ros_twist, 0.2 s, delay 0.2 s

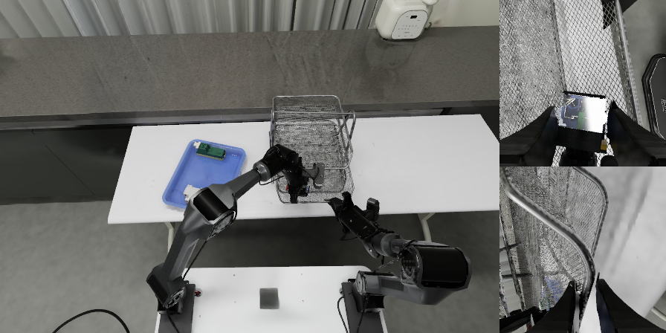R 270 -230 96, 83 31 -47, -44 -15 -88, 12. L 310 -124 121, 6 -37 -93, -97 20 -14, 36. Camera -165 43 956, 56 1 -83, -1 -100 -2

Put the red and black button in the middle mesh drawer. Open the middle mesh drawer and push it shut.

right_twist: {linear: {x: 0.000, y: 0.000, z: 0.000}, angular: {x: 0.00, y: 0.00, z: 0.00}}
right_gripper: {position: 0.000}
left_twist: {linear: {x: -0.002, y: 0.000, z: -0.001}, angular: {x: 0.00, y: 0.00, z: 0.00}}
left_gripper: {position: 0.000}
